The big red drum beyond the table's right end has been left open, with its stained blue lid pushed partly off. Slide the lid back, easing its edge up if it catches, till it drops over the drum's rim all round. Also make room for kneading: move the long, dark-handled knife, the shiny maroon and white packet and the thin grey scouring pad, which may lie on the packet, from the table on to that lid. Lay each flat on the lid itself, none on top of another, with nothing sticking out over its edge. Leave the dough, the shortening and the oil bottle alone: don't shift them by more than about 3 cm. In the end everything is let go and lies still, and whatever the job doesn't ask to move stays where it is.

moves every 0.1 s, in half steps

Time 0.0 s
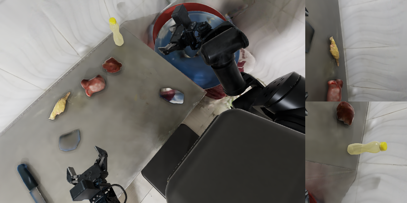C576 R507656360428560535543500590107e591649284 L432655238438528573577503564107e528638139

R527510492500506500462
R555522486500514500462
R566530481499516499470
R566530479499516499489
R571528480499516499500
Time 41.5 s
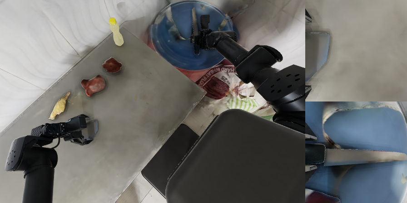C576 R569727411497583556600500506049e590632315 L427693262545588513526501403091e437614184

R499498501501500501517 L500502497500500500478
R499498501500500500505 L499500499500500500486
L499500499500500500486
L499500499500500500487
hold
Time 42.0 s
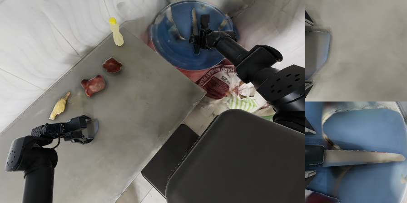C576 R568727411497583556600500506060e590632315 L427693262545588513526501403086e436614184

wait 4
R500480500 L503474500
R500462500 L505448503
R496442493501494501500 L528444523
R490438480501488501500 L549454537503506500490
R489434475501484499500 L561462539501508499490
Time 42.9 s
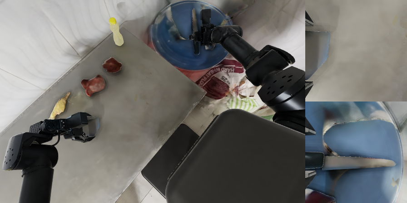C576 R565715409493583555599501510060e600631312 L432684265545588511526499403086e435612181

R497462481501490499500 L539474526503506500490
R491462481501488499500 L539486526503506500490
R481456466499484499500 L548494530
R483456475501484499500 L548492530501506499490
R483460472501484499500 L548494530501508499490
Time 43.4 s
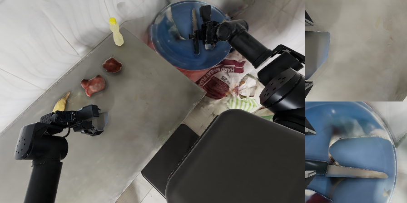C576 R561705403488583555598501521060e608629309 L441681270546588511523500403086e435612183

R477456462500480500500 L550498533
R480460472501484499500 L548496530
R483464469501482499500e523496487 L549498529503506500490
R474458459500478500500e525492486 L555500532501506501490
R476464467501482501500 L551498527501506499490e513518523
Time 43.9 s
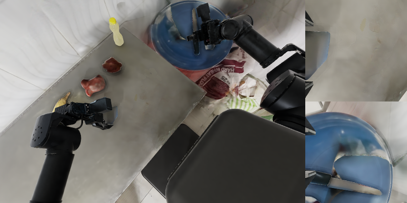C576 R555695395479583552593501537060e615627307 L452681277545589509520500402086e437614188

R479468468501480499500 L551496530501506499490e515520526
R474464459500476500500 L560498538501506499490
R470456454500472500500 L574494544501508499490
R473464454501472499500 L573496540501508499490
R476468457501474499500 L571496541501508499490
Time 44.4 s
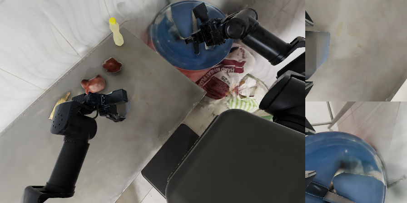C576 R547685384467583546582500557060e621621307 L467681286546588507515500401086e441618197

R476472457500474500500 L570494543501508499490
R476472457500474500500 L568494541501506499490
R477472456501472499500 L566494541501506501490
R476474455501470499500 L568498541501506501490
R476476455500470497500e511482504 L570498543501508499490
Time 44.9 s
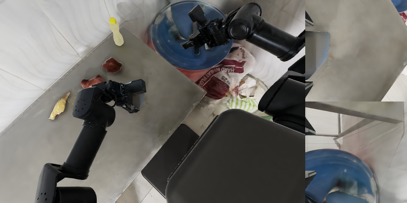C576 R540678373457583536565501576060e626615308 L483681296546588505510500401086e447620208

R479480455500472497500e508484503 L563506538501506499490
R477480462501476501500 L553510533500506500490
R485486471500480500500 L542510524
R489490475500484500500 L530518516
R490492480501486499500 L518524511
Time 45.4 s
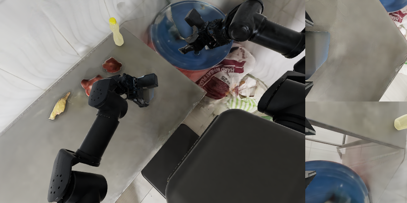C576 R536674364451583528551501586060e627611309 L493685302547588503507500400086e454621216

R491494481501486499500 L512524505
R492494485500488500500 L512518505
R494496487500492500500 L512514505
R494496490501494501500 L510512505
R494496490501494501500 L510510505501502499490
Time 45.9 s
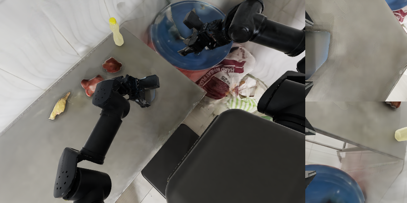C576 R534673361449583524544500590060e628609310 L494689302547588503507500400086e456622218

R495496491500494500500 L510510505
R495494491500494500500 L510510505
R496496493500494500500 L508508503
R499498496 L507504502501502501515
L507500502503502500515
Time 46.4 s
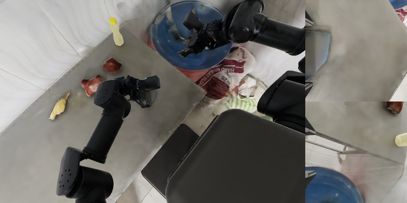C576 R534673360449583522540501592060e628608311 L495692303546589503507500400087e457623218

L507496502501502499512
L505496503e497492505
L504496502
L501496504
L504498502
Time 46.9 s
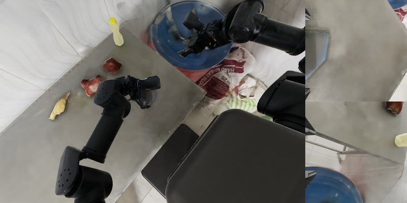C576 R533673360449583522540501592060e628608311 L495691303547588503506500400100e457622219

L504498502
hold
hold
hold
hold
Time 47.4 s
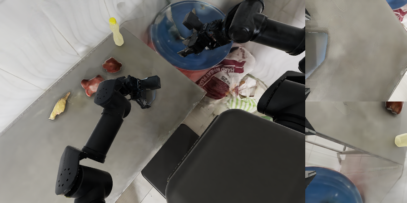C576 R533673360449583522540501592060e628608311 L496691303547588503506500400100e456622219

R487502482500496500540 L492472494500496500500
R475502463500492500540 L482444486500494500500
R469502453500492500531 L475428484501492499500
R480502472500496500513 L484454490
R478502469500494500500 L473468479500490500500
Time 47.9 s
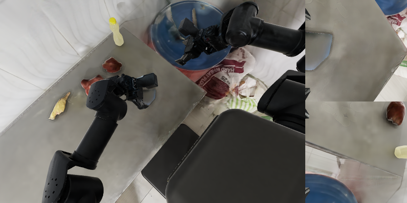C576 R529673352448583520535500593102e627609311 L492680300547588506511500401100e450619213

R473504460500492500500 L458472462500484500500
R466504447500490500500 L447468456501482499500
R466504450500490500500 L449474454500480497500
R465502448499488501500 L448480453500480497500
R465502448499488501500e479528500 L446484451501480499500
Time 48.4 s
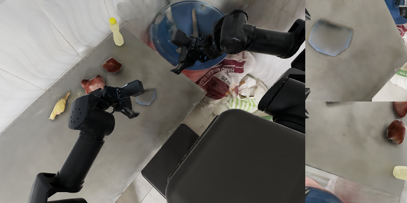C576 R521674340446583515527500596102e624611313 L480674289547587514528500404100e442618198

R465504448500490500500e477532499 L446484451501478499500
R461502449501490501500 L446484451500478497500
R461500449499488501500 L443486451500478497500
R463502450499488501500 L443486451501478499500
R462502451501488501500 L445486450501478499500
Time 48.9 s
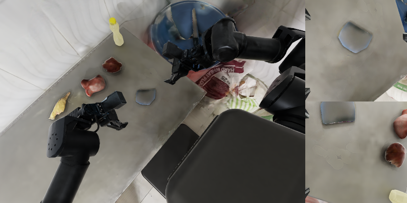C576 R513676328445583510518500598102e618617313 L466670277545586523546501411100e438617181

R463502450501488501500 L445486450500480497500
R461502449500488500500 L445488450499480499500
R461502449500486500500 L442488450500478500500
R458500449500486503500 L443488451501478499500
R459500451500486503500 L442488450501478499500
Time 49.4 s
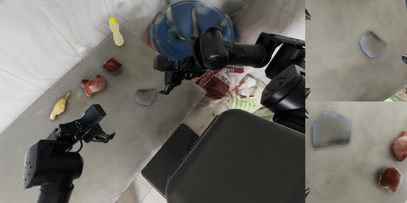C576 R505677317444583504508500600102e611623313 L454667267541586531559500420100e437613167

R465502454500488500500 L448490453500480500500
R467500460500488500500 L454492458500482500500e509492452
R472500469500490503500 L465494467501486499500e509496462
R477500475500492500500e479498513 L473496473501488499500
R483500478500494500500e481496514 L476496479500490500500
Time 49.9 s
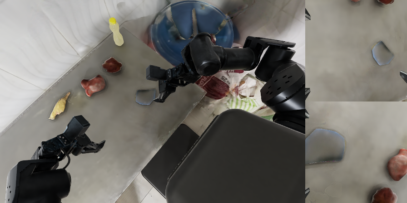C576 R498677307444583499498500600102e604627314 L443665257537585538571501429100e438610155

R485500489 L481496482500494500500
R489502491500496500500 L484498485500494500500
R491502490 L487498488
R492502491500496500500 L489498488499496499500
R492502491e492490512 L491498490
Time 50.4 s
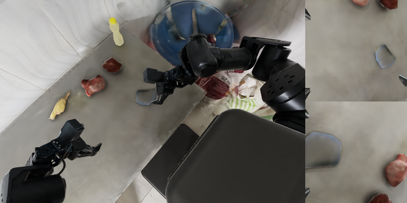C576 R496678305444583497495500600102e601627315 L440664255536585539573500432100e439609152

R492500491e491490514 L488498489500496500500
R495502497501498499500 L488498489500494500500
R496500498 L491500492
L496500496
hold
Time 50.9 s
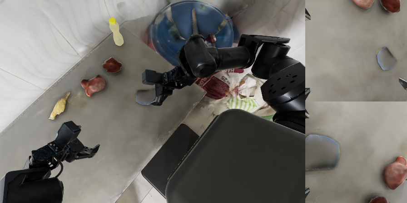C576 R495678303444583497494500600102e600626317 L438664253535585540575500434100e439608151

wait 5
R483526499
R472544498
R469546492
R476534494500502500500
R480528496
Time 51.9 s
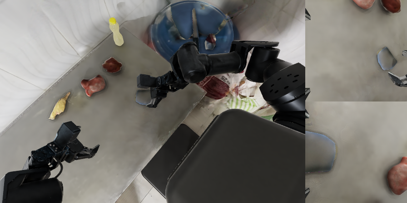C576 R490687303444583497495500600102e595630315 L438664253535585540575500434100e439608151

R483522499
R486518499
R487514501
R489512499
R490510501
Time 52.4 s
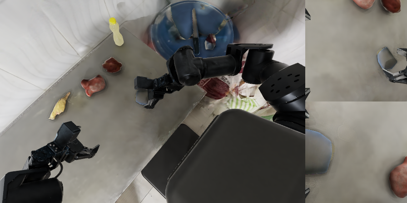C576 R487691303445583497495500600102e593631314 L438664253535585540575500434100e439608151

R492510499
R492510499
R492508499
R494504500500500500470
R496500501500500500470
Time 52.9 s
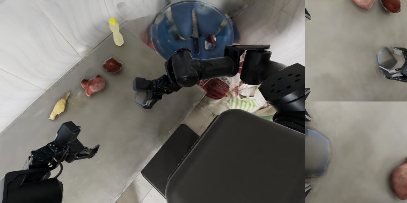C576 R485693302445583497495500600096e591632314 L438664253535585540575500434100e439608151

R499500501500500500477
R501502501500500500487
R501502501500500500487
R501502501500500500487
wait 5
R503476503
R504448504500502500490
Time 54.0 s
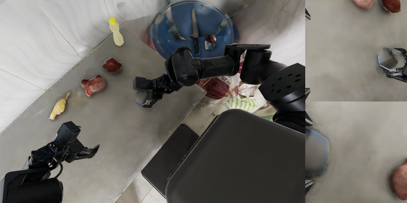C576 R486691302446584497495501600085e592632314 L438664253535585540575500434100e439608151

R507422526503510503490
R514412546501516504490
R523436560500520503490
R527462567503522503490
R533476564501522501490e539472514
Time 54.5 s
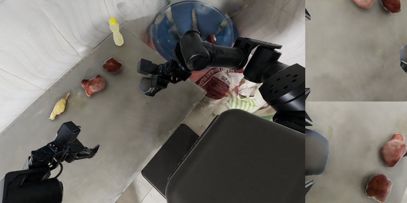C576 R492677315445583506510500599085e596629315 L438664253535585540575500434100e439608151

R533484564499522501490e540468515
R535494573500522500490
R536498567500522500490
R536502565501524501490
R534504566501524501490
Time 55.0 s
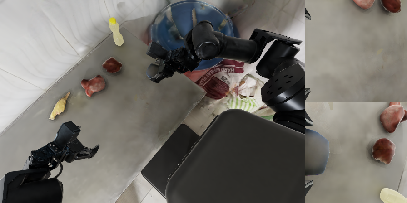C576 R500676331446583517530500596085e605624317 L438664253535585540575500434100e439608151

R537506563500522500490
R536504565500522500490
R536506567500524500490
R534506566500524500490
R536506565499524501490
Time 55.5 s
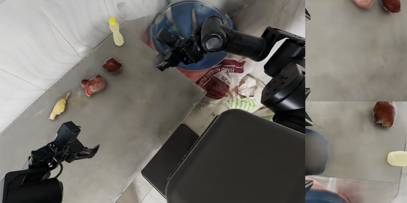C576 R509678348451583527548500588085e610622315 L438664253535585540575500434100e439608151

R534506566499522501490
R536508565500522500490
R533510564500524500490e502512487
R533512564499524501490e499516487
R530512561500524503490
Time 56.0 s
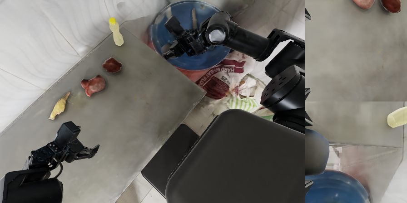C576 R519681365458583536565499576085e611622314 L438664253535585540575500434100e439608151

R530512561500524503490
R532516560500524503490
R532516563501524501490
R532518563500522500490
R529520563500522503490
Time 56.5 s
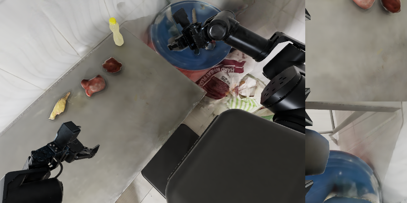C576 R528687380467583544579499562085e610624313 L438664253535585540575500434100e439608151

R526520563500524503490
R525526555500524503490e475522496
R523530557500522503490e472522495
R519532552500522506490
R520536549501522504490
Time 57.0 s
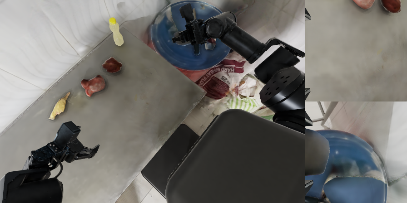C576 R537695395476583550590499544085e604628313 L438664253535585540575500434100e439608151

R517546544500520503490
R517550541499520501490
R513550539500518503490
R509554535501516504490
R509558532500516503490
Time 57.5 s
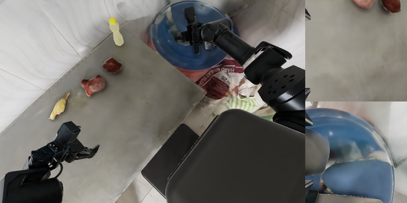C576 R544710405485583554596498529085e596631314 L438664253535585540575500434100e439608151

R503562524497512503490
R497562521498510504490
R497562518500508503490
R492554509
R486544505
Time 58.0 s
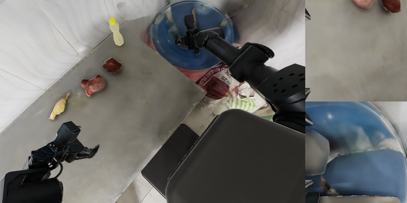C576 R547726409488583554597499523085e583631316 L438664253535585540575500434100e439608151

R484530503
R486522502
R486510505
R484504503
R484498503501502504516
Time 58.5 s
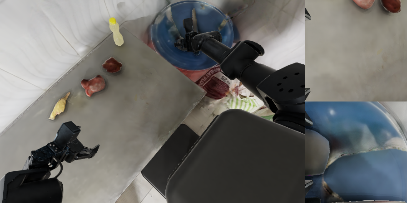C576 R547731409488583554597499522086e574630318 L438664253535585540575500434100e439608151

R486496502500502503516
R489496502500500503512
R489496502
R490496501
R491496502
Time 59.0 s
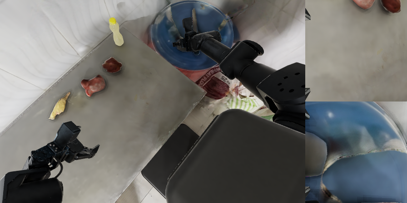C576 R546731409488583554597500522100e574630318 L438664253535585540575500434100e439608151

R496500501
R499474499
R497446500
R511418488
R520410471
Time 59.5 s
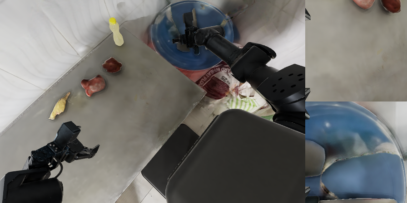C576 R544718407487583554598501522100e587632315 L438664253535585540575500434100e439608151

R523406453e595520451
R526410442e581520444
R518444457
R513478478
R508498491
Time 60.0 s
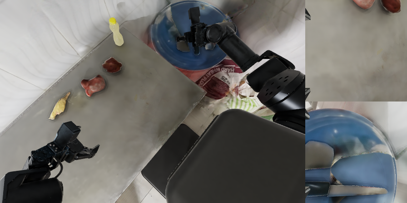C576 R547703398487583554597500522100e601635307 L438664253535585540575500434100e439608151

R503500497
hold
hold
hold
hold
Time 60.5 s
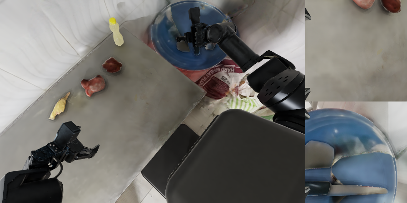C576 R547703398487583554597500522100e601635307 L438664253535585540575500434100e439608151

hold
hold
hold
hold
hold
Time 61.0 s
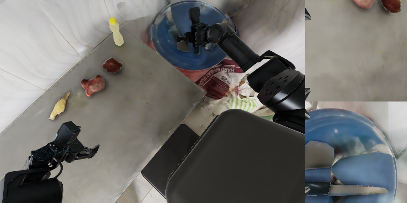C576 R547703398487583554597500522100e601635307 L438664253535585540575500434100e439608151

hold
hold
hold
hold
hold
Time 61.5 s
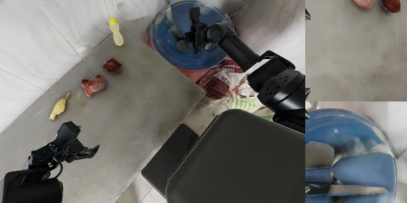C576 R547703398487583554597500522100e601635307 L438664253535585540575500434100e439608151

done
